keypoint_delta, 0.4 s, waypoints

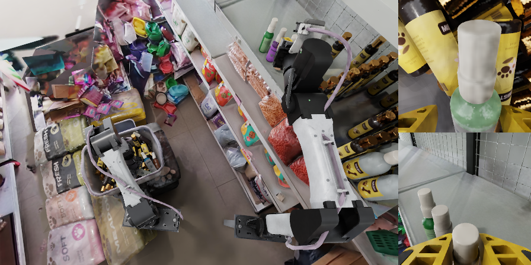R 275 417 463, 18 16 97, 98 1 -19, 20. L -334 1101 234, -5 98 -20, 17 21 96, 50. Camera 524, 2 92 39, 100 -2 0

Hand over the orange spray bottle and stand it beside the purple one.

R501515503518504497480503504 L503509498496500496499501505
